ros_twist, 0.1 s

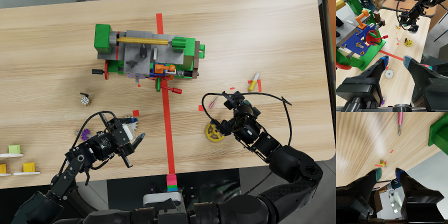R 314 -240 79, 54 -12 -83, 67 66 34, 32. L 242 77 234, 36 -75 -55, -92 -39 -7, 37. Camera 175 0 1470, 8 -1 -100, -9 -100 0

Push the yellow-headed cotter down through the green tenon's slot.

right_twist: {linear: {x: -0.004, y: -0.047, z: -0.049}, angular: {x: -0.41, y: 0.04, z: 0.36}}
right_gripper: {position: 0.032}
left_twist: {linear: {x: 0.000, y: 0.000, z: 0.000}, angular: {x: 0.00, y: 0.00, z: 0.00}}
left_gripper: {position: 0.038}
